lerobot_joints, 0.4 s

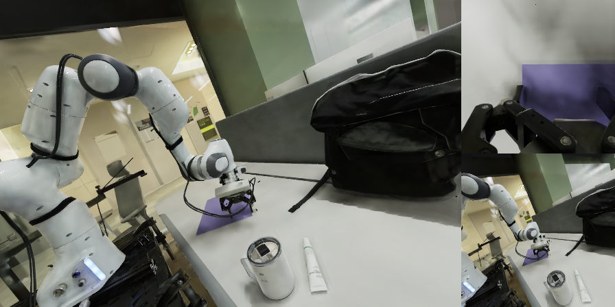R joints -28 47 19 -124 -38 161 -33, 498 -24 3, -6 4 -100, -81 58 7, 88. Camera 191 -698 419, 47 86 -19, 77 -51 -38
{"j1.pos": -28.2, "j2.pos": 47.1, "j3.pos": 18.9, "j4.pos": -123.8, "j5.pos": -38.4, "j6.pos": 161.3, "j7.pos": -32.8, "grip.pos": 100}

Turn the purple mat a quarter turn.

{"j1.pos": -23.7, "j2.pos": 44.4, "j3.pos": 14.8, "j4.pos": -130.0, "j5.pos": -40.1, "j6.pos": 167.1, "j7.pos": -24.8, "grip.pos": 100}
